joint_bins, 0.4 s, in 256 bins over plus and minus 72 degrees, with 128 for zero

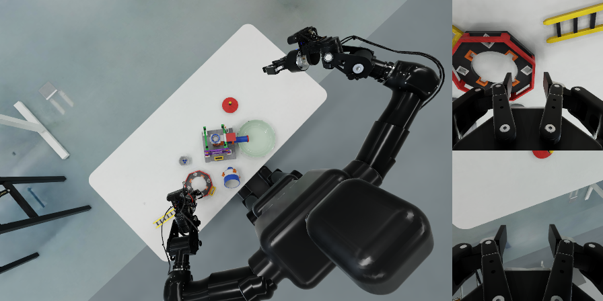R joints 102 -65 -18 86 -33 38 -21, 468 -324 304, 55 24 -80, 8 94 34, 54. L joints -38 50 -19 -95 90 -38 22, 341 286 51, 32 -13 -94, 40 92 1, 46. Camera 274 85 1173, 8 -6 -99, -69 -73 -1

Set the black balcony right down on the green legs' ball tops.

127 121 128 125 133 126 129 159 128 128 128 128 128 128 128 138
